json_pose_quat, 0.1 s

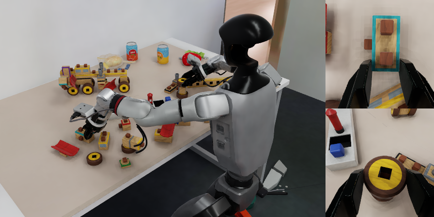R 404 -139 74, 54 68 -50, 78 -63 0, 51. L 386 329 27, 46 19 -87, 38 -92 1, 31. Camera -525 738 754, 65 -54 -54, -64 -77 -1
{"right": {"position": [0.404, -0.139, 0.074], "rotation": [0.217, -0.782, -0.374, -0.449], "gripper": 0.051}, "left": {"position": [0.386, 0.329, 0.027], "rotation": [0.047, -0.947, -0.190, -0.254], "gripper": 0.031}}

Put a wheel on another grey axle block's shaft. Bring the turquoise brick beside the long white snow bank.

{"right": {"position": [0.404, -0.139, 0.069], "rotation": [0.216, -0.785, -0.372, -0.446], "gripper": 0.038}, "left": {"rotation": [0.048, -0.947, -0.190, -0.253], "gripper": 0.018}}
